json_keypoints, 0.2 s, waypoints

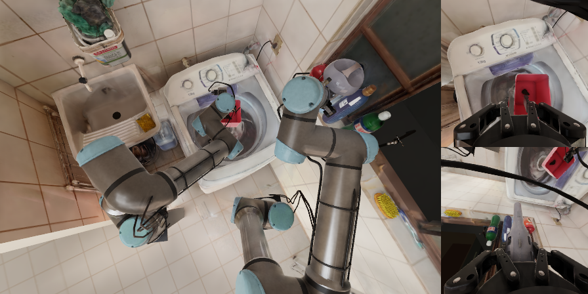R 391 -398 407, 33 -61 -72, 88 47 0, 62. L 546 -106 3, 31 -3 -95, -4 -100 2, 39. Camera 102 -8 993, 24 -7 -97, -10 -99 5
{"right": {"points": [351.3, -324.8, 493.3, 354.6, -417.7, 407.0, 427.3, -378.6, 407.1]}, "left": {"points": [508.6, -102.4, 116.8, 544.8, -136.2, 3.5, 547.4, -76.8, 2.2]}}

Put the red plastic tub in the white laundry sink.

{"right": {"points": [351.2, -324.8, 493.2, 372.3, -408.2, 406.9, 409.4, -388.2, 407.0]}, "left": {"points": [525.0, -99.7, 73.8, 559.0, -134.0, -40.0, 564.1, -75.1, -40.8]}}
